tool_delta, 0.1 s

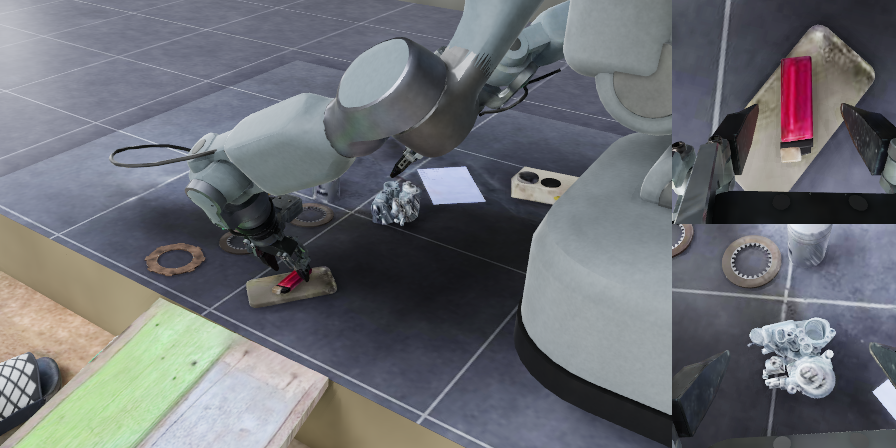R 127 613 1279, -51 82 25, 45 1 89, 101. L -76 697 1039, 27 87 42, 85 0 -53, 62. Camera 734, 0 50 87, 100 0 0

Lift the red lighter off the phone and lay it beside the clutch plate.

R500500500500500500501 L496499506500500500499
